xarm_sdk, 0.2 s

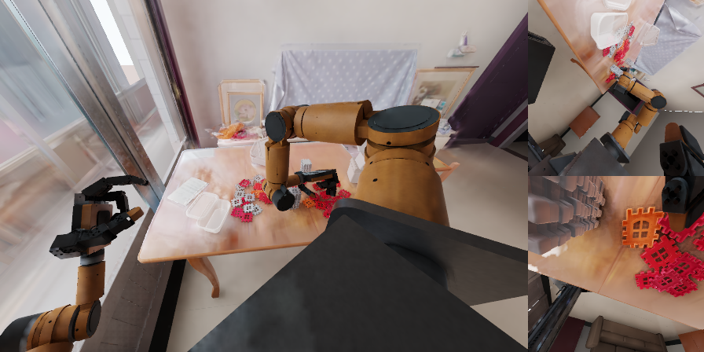R 372 -631 25, -40 7 -91, 67 70 -24, 69, tips -93 -77 145, -118 -143 154, -93 -161 151, -38 -91 41, -19 -109 34. L 523 40 329, -39 -92 2, 92 -39 10, 69, tips -93 70 152, -117 143 154, -92 160 151, -37 91 42, -18 109 35. Base. Head -38 42. Camera 79 -39 686, 59 -46 -66, -61 -79 0
right.set_servo_cartesian([372.2, -631.1, 25.0, -165.0, -19.2, 130.9])
right.set_gripper_position(389)
right.move_thumb(-93.0, -77.3, 145.4)
right.move_index(-118.0, -142.8, 154.4)
right.move_middle(-93.4, -161.1, 151.3)
right.move_ring(-37.8, -90.5, 41.4)
right.move_little(-19.0, -109.0, 34.4)
left.set_servo_cartesian([523.0, 40.1, 328.8, 77.1, 84.4, -35.7])
left.set_gripper_position(389)
left.move_thumb(-93.5, 70.3, 152.1)
left.move_index(-117.3, 142.9, 154.0)
left.move_middle(-91.9, 160.1, 151.1)
left.move_ring(-37.4, 90.8, 41.6)
left.move_little(-18.4, 109.1, 35.0)
base.move(0.0, 0.0, 0.0)
head.move(-38.0, 42.0)

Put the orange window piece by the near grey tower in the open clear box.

right.set_servo_cartesian([370.0, -629.4, 34.1, -164.9, -19.5, 130.9])
right.set_gripper_position(387)
right.move_thumb(-94.1, -71.3, 151.2)
right.move_index(-118.3, -143.2, 154.4)
right.move_middle(-93.1, -160.6, 151.3)
right.move_ring(-37.7, -90.7, 42.1)
right.move_little(-19.0, -108.9, 34.4)
left.set_servo_cartesian([522.9, 40.1, 328.6, 77.1, 84.4, -35.7])
left.set_gripper_position(383)
left.move_thumb(-93.3, 70.4, 152.0)
left.move_index(-117.6, 143.2, 154.0)
left.move_middle(-92.0, 160.2, 151.0)
left.move_ring(-37.3, 90.9, 41.8)
left.move_little(-18.4, 109.2, 35.2)
head.move(-37.9, 42.0)
